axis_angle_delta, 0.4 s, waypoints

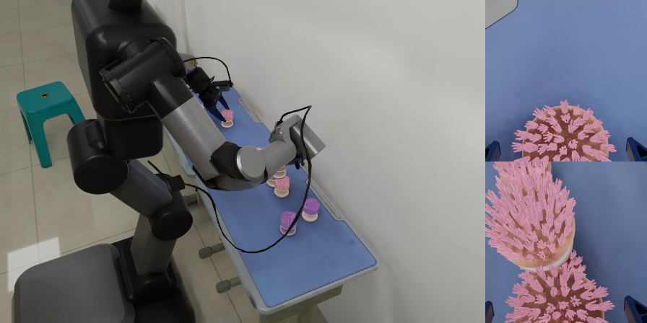R 396 -128 119, 14 56 -81, 97 -24 0, 75. L 389 318 54, 46 -35 -82, -60 -80 0, 74. Camera -149 -959 997, 33 68 -66, 90 -44 0

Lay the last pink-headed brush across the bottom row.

right position: -0.8 -8.5 1.0; rotation: -0.01 0.01 -1.00 22.3; gripper: 7.5
left position: 0.9 -0.9 -1.6; rotation: 0.69 0.20 0.70 0.1; gripper: 3.8
